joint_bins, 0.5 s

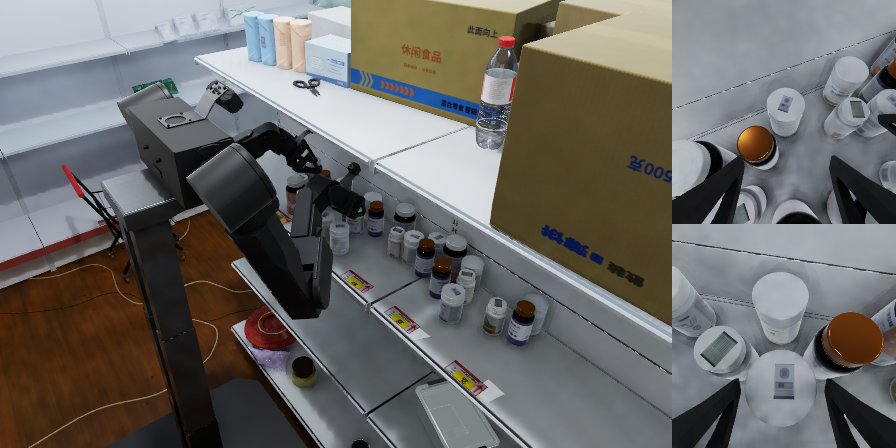R joints -23 -4 47 -92 1 -36 70, 467 42 86, 71 13 -70, 19 -98 0, 66. L joints 14 -32 -12 111 39 -2 -65, 460 225 148, 69 -33 -64, -43 -90 0, 67. Camera -298 -921 870, 49 67 -56, 81 -59 0

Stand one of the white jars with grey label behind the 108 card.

125 131 134 132 120 121 123 169 128 128 128 128 128 128 128 170
